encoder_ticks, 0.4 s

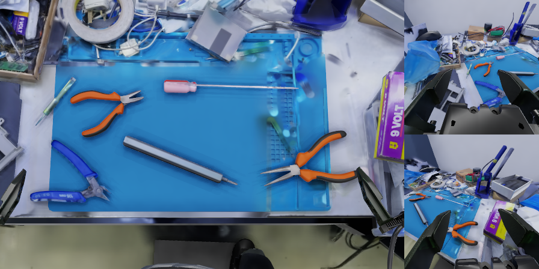R joints -10 -22 -58 -36 8 54 80, 245 -262 173, 86 44 -25, 44 -90 -3, 82. L joints -7 24 65 -38 -5 58 -82, 221 280 153, 89 -36 -27, -37 -93 3, 82. Camera 141 5 847, 19 -1 -98, 4 -100 2
1935,1800,1393,1641,2134,2659,2959,82,1973,2324,2783,1613,1996,2710,1112,82

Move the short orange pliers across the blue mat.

1935,1800,1393,1641,2134,2659,2959,82,1957,2393,2653,1664,2026,2703,1121,82
